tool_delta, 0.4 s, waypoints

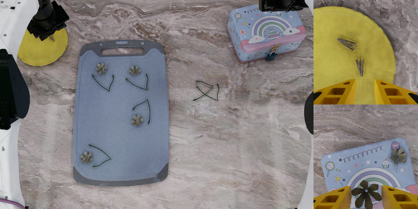R 268 715 537, -1 91 41, 100 -1 5, 33. L -305 826 536, -14 97 19, 81 0 59, 20. Camera 871, -2 93 36, 100 2 0

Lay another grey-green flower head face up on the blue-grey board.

R498500504500499500495 L506495498501501498501
